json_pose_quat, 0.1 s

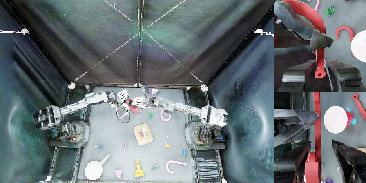R 150 47 264, 17 69 -70, 10 -72 -68, 37. L 195 69 270, 26 -56 -79, -34 71 -62, 13. Camera -219 16 1240, 44 -1 -90, 1 -100 1
{"right": {"position": [0.150, 0.047, 0.264], "rotation": [0.372, -0.923, -0.017, -0.097], "gripper": 0.037}, "left": {"position": [0.195, 0.069, 0.270], "rotation": [0.068, -0.209, 0.922, -0.319], "gripper": 0.013}}

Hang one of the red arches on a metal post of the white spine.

{"right": {"position": [0.143, 0.046, 0.260], "rotation": [0.362, -0.927, -0.023, -0.091], "gripper": 0.038}, "left": {"position": [0.188, 0.064, 0.275], "rotation": [0.060, -0.204, 0.919, -0.331], "gripper": 0.000}}
